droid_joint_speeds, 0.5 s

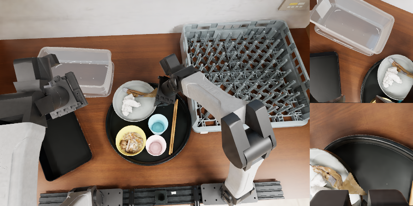R joints 26 116 84 -39 -17 41, 345 5 67, 16 40 -90, -18 -89 -42, 3. L joints 4 77 81 -63 -1 -16, 289 257 240, 52 6 -85, 32 -94 13, 56. Camera 69 22 794, 36 -2 -93, -5 -100 0

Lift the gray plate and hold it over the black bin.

[0.14, -0.29, 0.05, -0.22, 0.18, 0.44, 1.00, 0.14, 0.10, 0.06, -0.26, 0.04, -0.19, 0.32]
